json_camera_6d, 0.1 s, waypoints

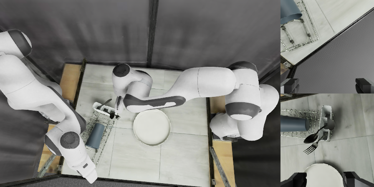R -93 31 998, -6 45 89, 20 -87 45, 48. L -283 370 883, -7 70 71, 77 50 -40, 76. Camera 1234, 2 -34 -94
{"right": {"position": [-0.093, 0.031, 0.998], "rotation": [-0.979, -0.202, 0.039, 0.197, -0.870, 0.452], "gripper": 0.048}, "left": {"position": [-0.283, 0.370, 0.883], "rotation": [0.636, -0.518, 0.572, 0.768, 0.497, -0.404], "gripper": 0.076}}

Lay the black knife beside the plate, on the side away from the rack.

{"right": {"position": [-0.154, 0.021, 1.027], "rotation": [-0.979, -0.198, 0.056, 0.201, -0.860, 0.470], "gripper": 0.050}, "left": {"position": [-0.317, 0.374, 0.864], "rotation": [0.541, -0.526, 0.656, 0.840, 0.380, -0.388], "gripper": 0.077}}
